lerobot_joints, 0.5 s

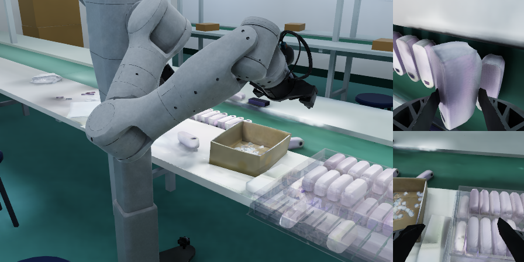R joints -132 -63 168 -130 15 48 83, 252 -403 287, 74 30 -60, 38 -92 1, 82. L joints -74 -15 121 -103 50 -14 9, 374 389 83, 51 -32 -80, -21 85 -48, 43. Camera -390 -1051 557, 46 81 -36, 87 -50 0
{"right_j1.pos": -131.8, "right_j2.pos": -63.1, "right_j3.pos": 167.7, "right_j4.pos": -129.6, "right_j5.pos": 15.1, "right_j6.pos": 48.3, "right_j7.pos": 82.6, "right_grip.pos": 100, "left_j1.pos": -74.3, "left_j2.pos": -15.1, "left_j3.pos": 121.0, "left_j4.pos": -102.5, "left_j5.pos": 50.1, "left_j6.pos": -13.8, "left_j7.pos": 9.0, "left_grip.pos": 53}

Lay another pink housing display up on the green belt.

{"right_j1.pos": -131.8, "right_j2.pos": -63.1, "right_j3.pos": 167.7, "right_j4.pos": -129.6, "right_j5.pos": 15.1, "right_j6.pos": 48.3, "right_j7.pos": 82.6, "right_grip.pos": 100, "left_j1.pos": -94.6, "left_j2.pos": 25.1, "left_j3.pos": 114.9, "left_j4.pos": -49.5, "left_j5.pos": 90.1, "left_j6.pos": -45.5, "left_j7.pos": 50.3, "left_grip.pos": 34}
